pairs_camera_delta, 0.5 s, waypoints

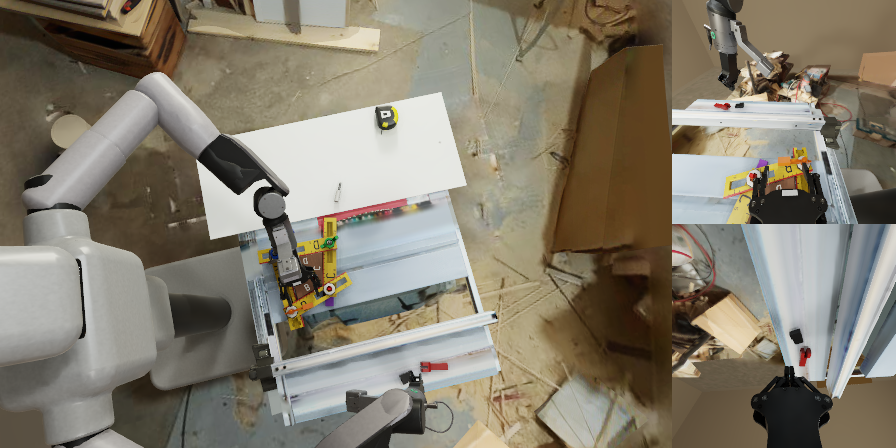R 201 391 1007, 34 18 92, -1 -98 19, 0. L -81 177 1051, 25 86 43, -95 31 -6, 63. Camera 1135, 0 -19 -98

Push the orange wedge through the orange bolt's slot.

R: position x=+0 y=+0 z=+0 | L: position x=-4 y=+10 z=-12 rotation rx=+18.3 ry=-5.0 rz=+1.7 grip=+7
